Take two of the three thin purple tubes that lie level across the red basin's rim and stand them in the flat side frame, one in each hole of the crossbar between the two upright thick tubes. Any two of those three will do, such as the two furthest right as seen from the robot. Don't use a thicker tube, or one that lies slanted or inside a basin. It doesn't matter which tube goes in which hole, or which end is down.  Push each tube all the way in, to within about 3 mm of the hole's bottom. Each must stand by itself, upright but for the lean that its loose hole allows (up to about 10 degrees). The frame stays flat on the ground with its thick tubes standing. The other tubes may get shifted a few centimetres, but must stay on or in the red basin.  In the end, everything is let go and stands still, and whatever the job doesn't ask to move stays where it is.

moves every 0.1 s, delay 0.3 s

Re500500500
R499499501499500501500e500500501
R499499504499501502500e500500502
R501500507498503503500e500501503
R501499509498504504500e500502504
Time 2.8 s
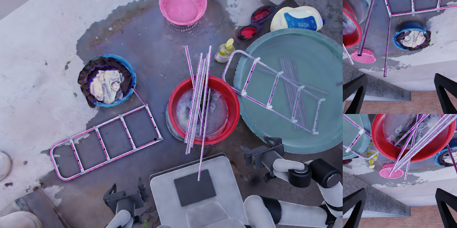C583 R576693247480584551406498467089e642689181 L461692212487583555404502473089e444689119

R501498511498505505500e500502505
R501498512497505506500e500502505
R500498514496505507500e500502507
R501498516496506508500e499503507
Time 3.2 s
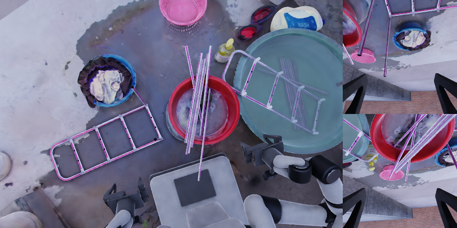C583 R576694250479585549405493471089e642689182 L461692212487583555404502473089e444689119

R500497517497507508500e499503508
R500497518496507509500e499503509
R498497519495507510500e499503510
R498497521495507510500e498503511
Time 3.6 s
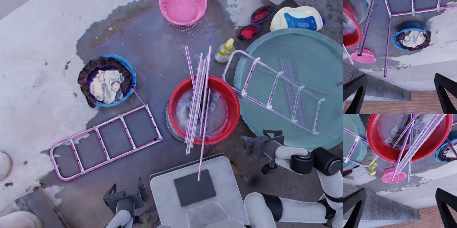C583 R577694255474586545404482479089e642690185 L461692212487583555404502473089e444689119

R496497521495507510500e498503513
R494497521494507511500e497503513
R492497521494507511500e497503514
R490497521494507511500e496502515
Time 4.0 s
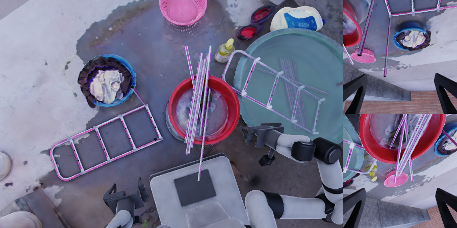C583 R576695263467586539406469490089e641692190 L461692212487583555404502473089e444689119

R488497520494506511500e496501516
R485497520493505510500e495500518
R482497520492505510500e494500519
R479496518493504510500e493499519
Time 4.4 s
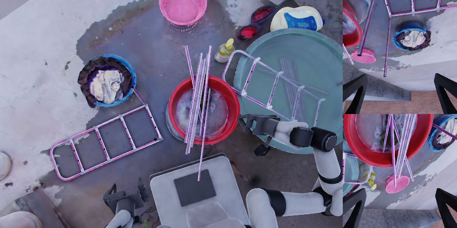C583 R572697271458585533411455503089e640693195 L461692212487583555404502473089e444689119

R476496516493503509500e492498519
R473498514492503508500e491497520
R470497512493503508500e491496520
R467497510493502507500e490494520
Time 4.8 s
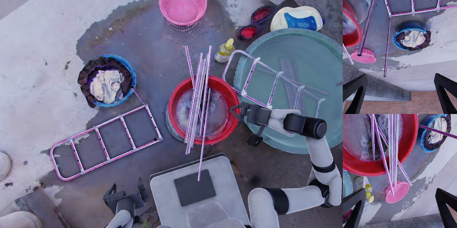C583 R563699277449583524417445514089e637693203 L461692212487583555404502473089e444689119

R465499506492501505500e489492521
R463498503493500504500e488491520
R462498500494499503500e487490520
R461501496494499501500e487489519
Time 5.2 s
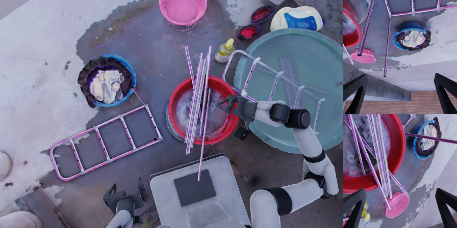C583 R550701279443581513422442524089e633691210 L461692212487583555404502473089e444689119

R461502493494499500500e486487518
R461503489495499499500e486485517
R464505487496499497500e486484516
R466507483497498496500e486483515
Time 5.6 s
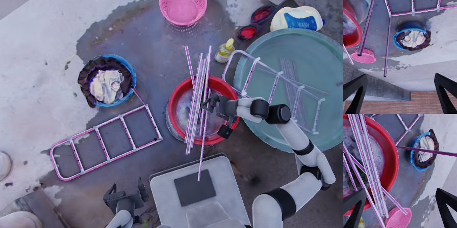C583 R534704276442581502422444528089e628687218 L461692212487583555404502473089e444689119

R468509482497497495500e485483514
R472511480498497494500e485482512
R476512479499498493500e486481510
R480514478500498492500e487480509
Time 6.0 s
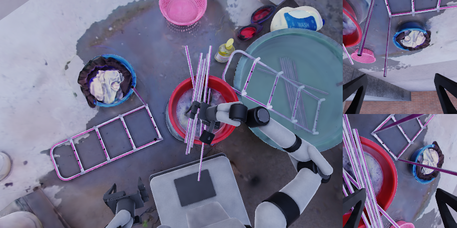C583 R520710268448585494417452529089e623681223 L461692212487583555404502473089e444689119

R484517479501498492500e487480508
R489518480502498491500e487481506
R493518481503499490500e488481505
R497518482503499491500e488481504
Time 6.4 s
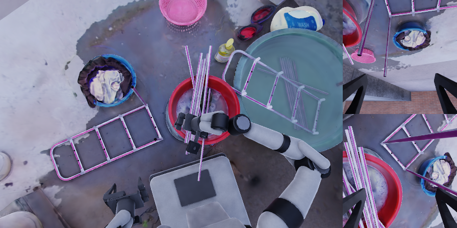C583 R512718257459591489411463526089e617674227 L461692212487583555404502473089e444689119

R501519484504499491500e489481502
R505520487505499490500e490482502
R507518489505499491500e490483501
R509517491505499492500e491483500
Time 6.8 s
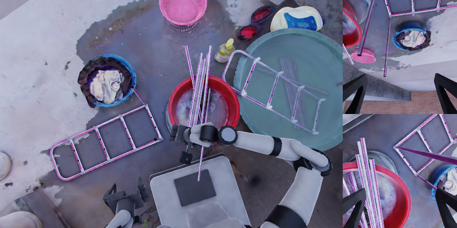C583 R512728248473596490406476523089e613667229 L461692212487583555404502473089e444689119

R512516494505499492500e492484499
R513514495505500492500e493486499
R512512497505500493500e493487499
R512511498505499494500e494488499
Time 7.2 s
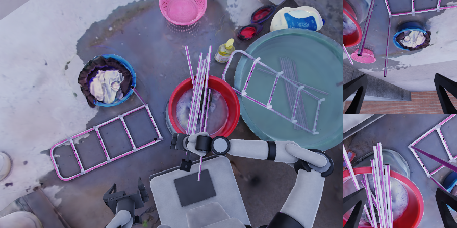C583 R516737242487599494403488520089e609661229 L461692212487583555404502473089e444689119

R511509500505500495500e495490499
R510507502504501496500e496492499
R507505502503500497500e497493499
R505504502503500498500e497495499
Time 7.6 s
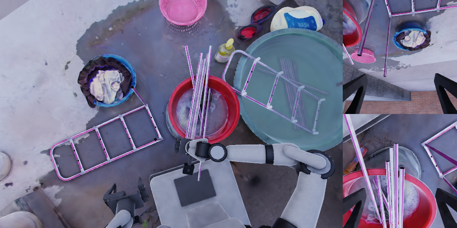C583 R522742239497600499402497518089e607656228 L461692212487583555404502473089e444689119

R503502503e498497499
R501500502e499498500
R500500502
R500500502
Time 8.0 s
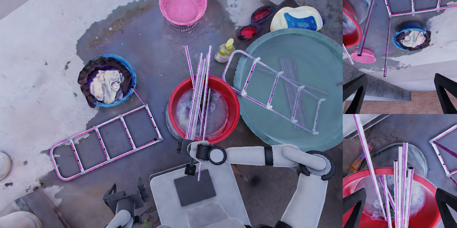C583 R525744239501600502402501518089e606654228 L461692212487583555404502473089e444689119

R500500502
R500500502
hold
hold
hold
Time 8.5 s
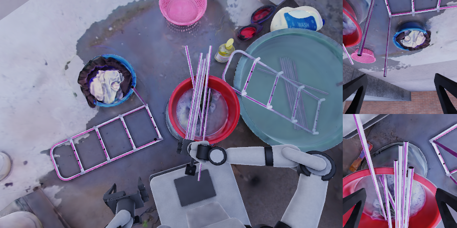C583 R525744239500600502402500518089e606654228 L461692212487583555404502473089e444689119

R501504504502500501460 L493511508499501500500
R503507507503500503460 L487522515498501500500
R506513511504501505460 L479535523496503500500
R508516514506502506464 L476540530496504500500
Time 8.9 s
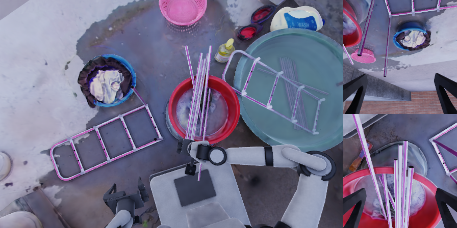C583 R524744240500600504402499518074e607654228 L460694213487583554404503473089e443689120

R510519513505502506480 L473544532495504500500
R509517513505502507495 L474542532496504500500
R508515514506502506500 L476544530495505500500
R509515512506502506500 L480546528494505500500
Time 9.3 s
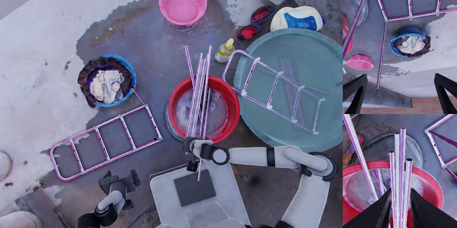C583 R526749245491599512402489518016e609656227 L450711224490586549403502476089e440687125

R507513512505501506500 L486550523492507500500
R508514511504502505500 L490555519490508500500
R506513510505502505500 L496563513487509499500e490468543
R506514507505501505500 L500564510487510499500e494463553
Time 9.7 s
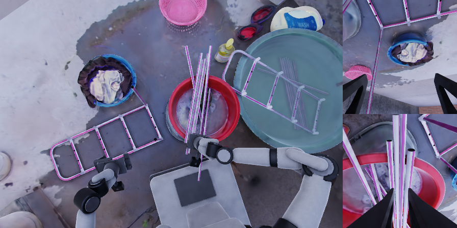C583 R528755251482596521404478518017e612658225 L440729235492590543401500484089e435681136

R506512506504501505500 L500555512488512500500
R506510507504502505500 L497550519490512502500
R504510504502501503500 L498556511488510501500
R503512501 L504562499486509499500e521505563
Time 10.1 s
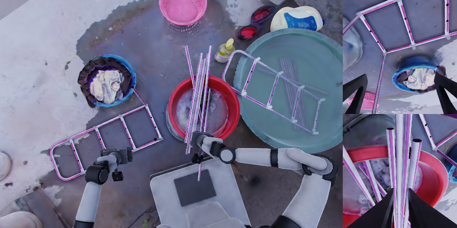C583 R530759255475592529407469517017e614661225 L439756239500597526400501496089e434673155

R501510499 L504543499491506499500e519503548
R500507498 L504523504495505501500
R499504497 L503509504
R500503498 L500503503
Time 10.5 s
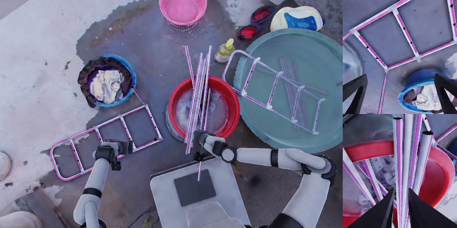C583 R532762257473591532408466518017e614663225 L438777241501599511400500508089e439670176

R500502498 L502500501
R500502498 L502500501
hold
hold
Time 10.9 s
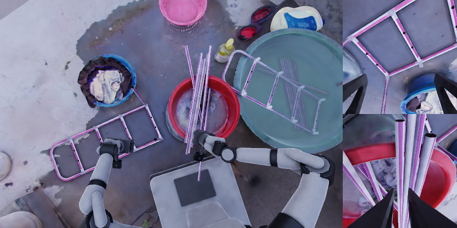C583 R532763256473591531408466518017e614664225 L437778243500600510400499509089e441671182

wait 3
R501500502
R502501504
R503501506
R502501505500501500500
R502500503
R501501503
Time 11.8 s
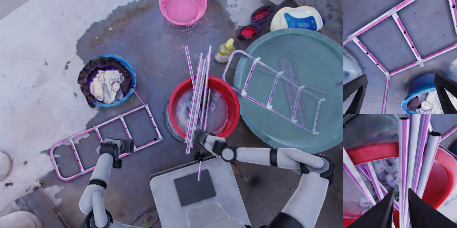C583 R533764257473591531408467518017e614664225 L438778243501599510400500509089e441671182

R500503502
R500504502
R498503501
R498502502
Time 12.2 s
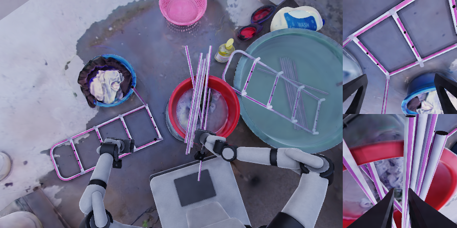C583 R534766258474591531407467519017e614665225 L438778243501599510400500509089e441671182

R498502502
R498502502
R499502503
R500500500
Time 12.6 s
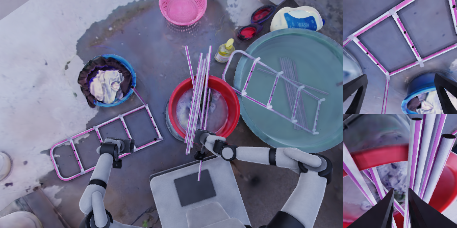C583 R534767257474591531407467519017e614666225 L438778243501599510400500509089e441671182

hold
R500498501
R500498501
R499498501
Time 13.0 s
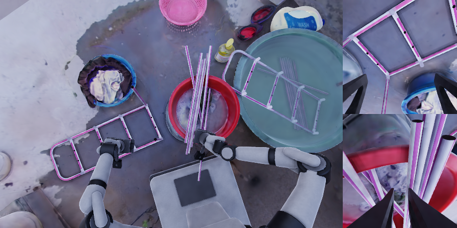C583 R533768257473591531408466518018e613666225 L438778243501599510400500509089e441671182

R499497503
R500496505
R500496504
R497496503
R495496503
R496497503
R498499502
R499501502
R499502502
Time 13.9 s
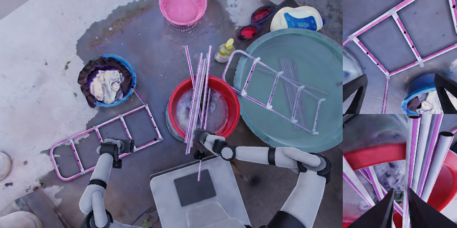C583 R533767258473591532408466518018e613666226 L438778243501599510400500509089e441671182

R499502502
R499502501
R500500500
R500500500
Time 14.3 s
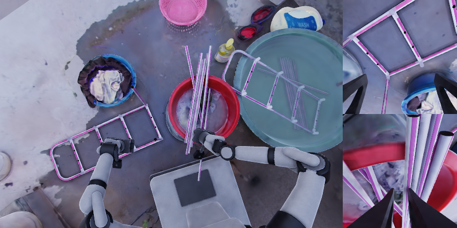C583 R533767259473591532408466518018e613666226 L438778243501599510400500509089e441671182

hold
hold
R501500500
R502500500
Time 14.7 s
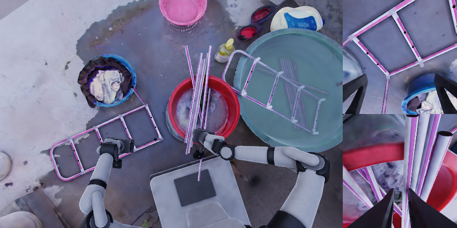C583 R532767259473591532408466518018e613667226 L438778243501599510400500509089e441671182

R503501500
R503501499
R503503499
R504504500
R503505500
R503507500
R504508500
R505509500
R505507499
R500500500500500500500
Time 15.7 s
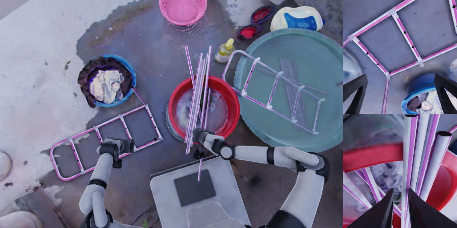C583 R531768259471590532408464518018e613667226 L438778243501599510400500509089e441671182

hold
hold
hold
R501500500
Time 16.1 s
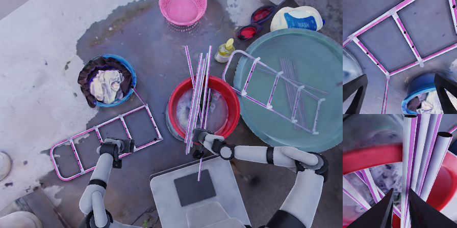C583 R532768259471590532408464518018e613668226 L438778243501599510400500509089e441671182

R502499499
R502499499
R503499500
R504499499
R505500499
R504502497
R503503497
R501503498
R501504499
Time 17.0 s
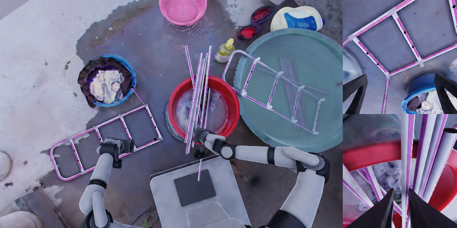C583 R533768259472590533408465518018e613667226 L438778243501599510400500509089e441671182

R501505499
R501505499
R500503499
R499502499
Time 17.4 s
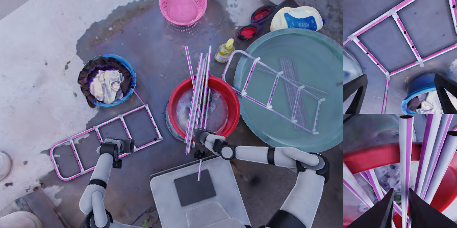C583 R534770259472590532408465519018e613668226 L438778243501599510400500509089e441671182

hold
hold
hold
hold
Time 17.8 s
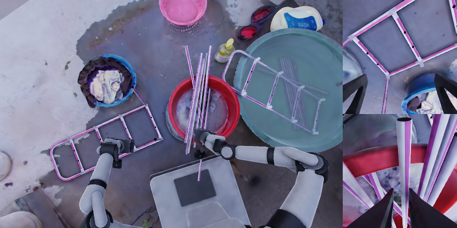C583 R534770259472590532408465519018e613668226 L438778243501599510400500509089e441671182

R499500499500498500482
R498500500500496500482
R499500500500497500493
R499500500500499500493
R499490500500498500493
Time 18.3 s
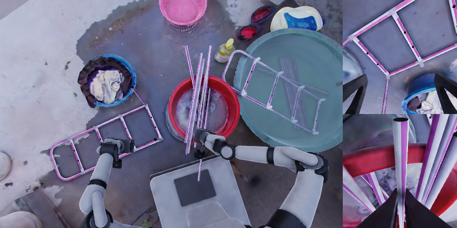C583 R533770259471590532408465516008e613668226 L438778243501599510400500509089e441671182

R499480500
R498458500499497501493
R500443502498496501493
R500433505498496501493
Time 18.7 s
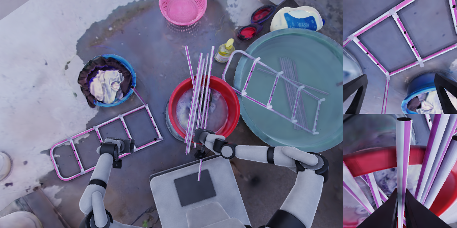C583 R532767258469590531408464513008e614665225 L438778243501599510400500509089e441671182

R498429509499497502493
R494433509497499503493
R490436511495501504493
R482440516492505507493
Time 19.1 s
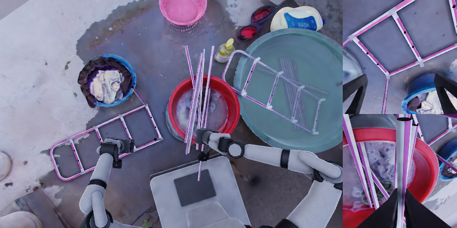C583 R532744258466591525408463509008e618652219 L438778243501599510400500509089e441671182

R477443520490508508493
R474448525487511508493
R468449523486511510493
R465449524486511511493
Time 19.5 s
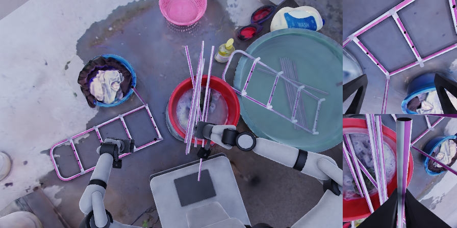C583 R526720264459590517412457521008e619644216 L438778243501599510400500509089e441671182

R466450524485512510493
R466449525485513510493
R466450523484512510493
R466451523484512510493
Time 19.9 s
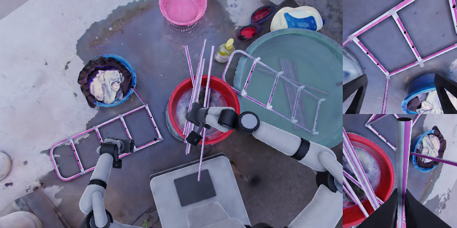C583 R513699275448585507425451545008e612644222 L438778243501599510400500509089e441671182

R467452524484512511493
R470457522484511512493
R472460522484511512493
R477467521483511512493
